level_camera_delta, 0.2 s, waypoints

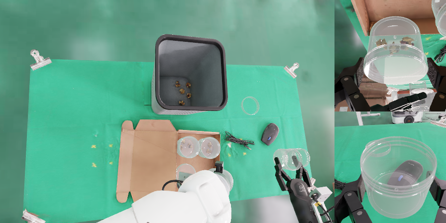R 637 737 -33, -8 30 95, 100 4 7, 80. L 336 703 -110, 48 87 -7, 12 1 99, 83. Camera 850, 21 96 18, 98 -21 0

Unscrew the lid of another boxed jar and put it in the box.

R511548492500501500482 L499501500500500499483
